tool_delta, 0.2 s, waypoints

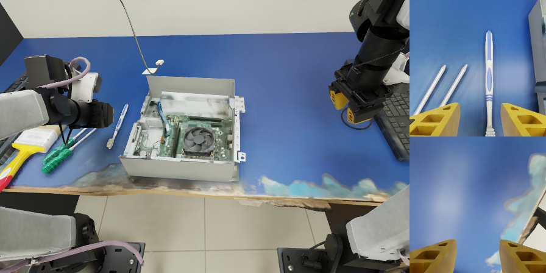R 307 380 358, 12 99 3, 27 0 -96, 34. L -287 463 429, 6 77 64, 100 -2 -6, 34. Camera 551, -1 79 61, 100 1 0

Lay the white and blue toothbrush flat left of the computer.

R500500500500500500499 L527491486500506503501
